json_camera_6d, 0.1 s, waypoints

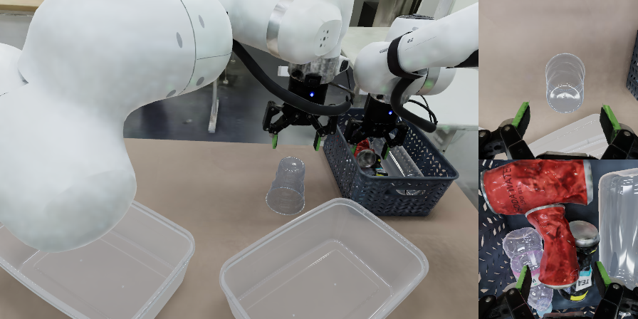R 335 -10 878, -6 80 60, 100 7 0, 80. L 122 -26 733, -5 80 60, 100 4 3, 84. Camera 573, 6 -79 -61
{"right": {"position": [0.335, -0.010, 0.878], "rotation": [0.036, -0.601, 0.798, 0.998, 0.066, 0.005], "gripper": 0.080}, "left": {"position": [0.122, -0.026, 0.733], "rotation": [-0.006, -0.603, 0.797, 0.999, 0.037, 0.035], "gripper": 0.084}}

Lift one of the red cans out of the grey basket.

{"right": {"position": [0.335, -0.008, 0.881], "rotation": [0.030, -0.606, 0.795, 0.998, 0.065, 0.012], "gripper": 0.079}, "left": {"position": [0.122, -0.030, 0.729], "rotation": [-0.009, -0.603, 0.798, 0.998, 0.039, 0.041], "gripper": 0.084}}
